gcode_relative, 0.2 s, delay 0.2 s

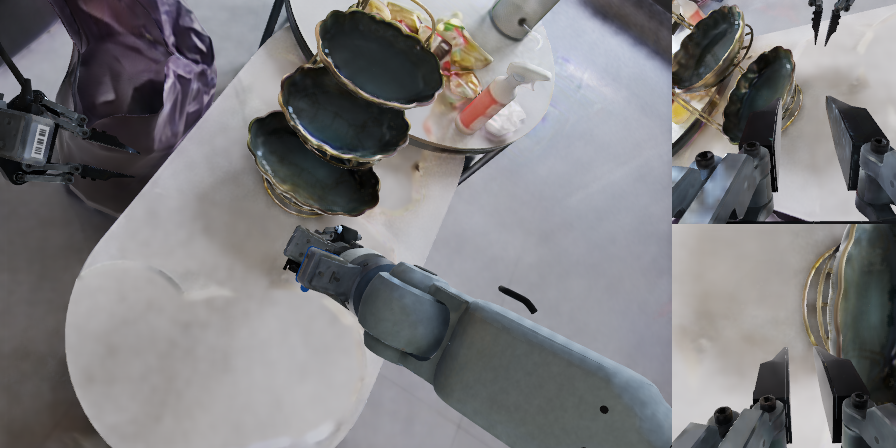R 484 -106 129, 55 19 -81, 84 -9 54, 16. L 429 154 285, 30 -86 -42, -89 -9 -45, 25. Camera 145 65 842, 45 -25 -86, 17 -92 35

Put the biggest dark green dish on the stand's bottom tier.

T1 G91 G1 X-0.1 Y-0.1 Z0.2 A0.0 B0.0 C0.0 S16.2
T2 G91 G1 X0.0 Y0.0 Z0.0 A0.0 B0.0 C0.0 S25.9
